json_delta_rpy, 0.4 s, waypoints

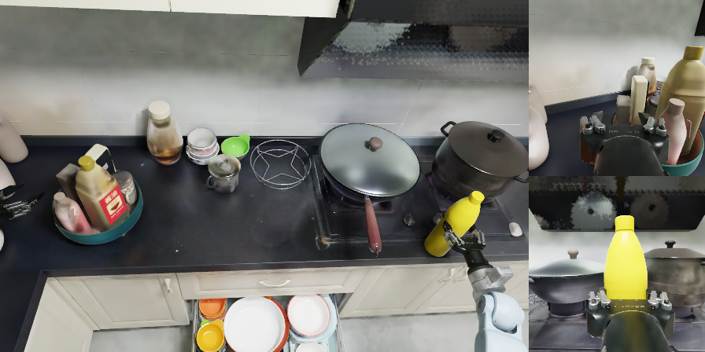R 586 -702 170, 100 0 0, 0 -100 1, 67. L 683 577 195, 85 -41 -32, -44 -90 -1, 74. Camera 1 2 1070, 64 -10 -76, -6 -100 7

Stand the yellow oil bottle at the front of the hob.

{"right": {"position": {"x": 0.5, "y": 2.8, "z": -1.6}, "rotation": {"roll": 0.1, "pitch": 0.1, "yaw": 0.2}, "grip": 0.26}, "left": {"position": {"x": 0.0, "y": -2.0, "z": -4.8}, "rotation": {"roll": 0.0, "pitch": 0.6, "yaw": -0.2}}}
